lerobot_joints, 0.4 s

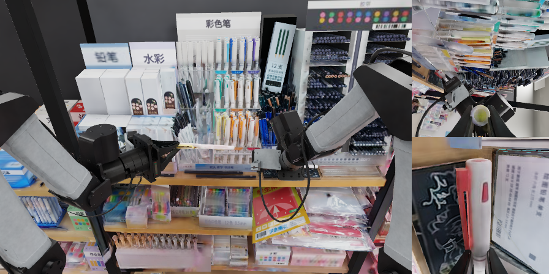R joints 24 106 48 7 19 -71, 404 -192 27, 67 -7 -74, 74 -1 67, 12. L joints -22 86 16 64 24 -93, 314 109 156, 69 -72 -11, 15 -1 99, 12. Camera -251 -6 570, 83 5 -56, 5 -100 -3
{"right_j1.pos": 23.9, "right_j2.pos": 106.1, "right_j3.pos": 47.6, "right_j4.pos": 6.8, "right_j5.pos": 19.5, "right_j6.pos": -70.5, "right_grip.pos": 13, "left_j1.pos": -21.8, "left_j2.pos": 86.5, "left_j3.pos": 15.5, "left_j4.pos": 63.6, "left_j5.pos": 24.0, "left_j6.pos": -93.0, "left_grip.pos": 12}

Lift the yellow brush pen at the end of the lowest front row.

{"right_j1.pos": 22.9, "right_j2.pos": 108.5, "right_j3.pos": 46.5, "right_j4.pos": 8.0, "right_j5.pos": 18.2, "right_j6.pos": -72.0, "right_grip.pos": 6, "left_j1.pos": -21.8, "left_j2.pos": 86.5, "left_j3.pos": 15.5, "left_j4.pos": 63.6, "left_j5.pos": 24.0, "left_j6.pos": -93.0, "left_grip.pos": 5}
